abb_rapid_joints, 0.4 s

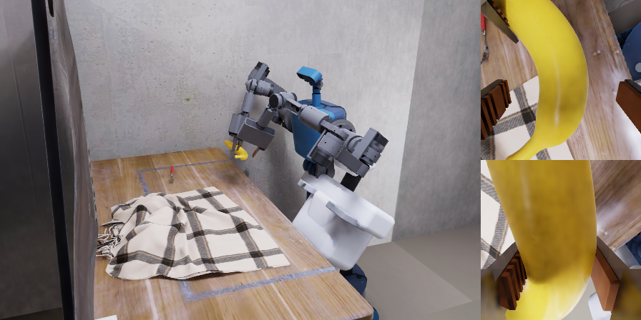R joints 39 98 -66 -74 -84 -49, 394 -23 167, 33 17 -93, -75 -54 -37, 32. L joints -42 69 -91 -120 69 40, 375 55 179, 22 -50 -84, -87 29 -40, 67. Camera 994 1676 771, -32 -88 -34, -94 34 0
T_ROB_R: MoveAbsJ [39.4,97.5,-66.3,-74.0,-84.3,-49.2], vmax, fine, tool0;
T_ROB_R: g_MoveTo 32.0;
T_ROB_L: MoveAbsJ [-41.5,68.9,-90.6,-119.7,68.8,39.5], vmax, fine, tool0;
T_ROB_L: g_MoveTo 67.5;

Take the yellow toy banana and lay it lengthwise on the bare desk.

T_ROB_R: g_MoveTo 0.0;
T_ROB_L: MoveAbsJ [-45.0,66.9,-90.4,-123.2,71.1,40.6], vmax, fine, tool0;
T_ROB_L: g_MoveTo 68.0;
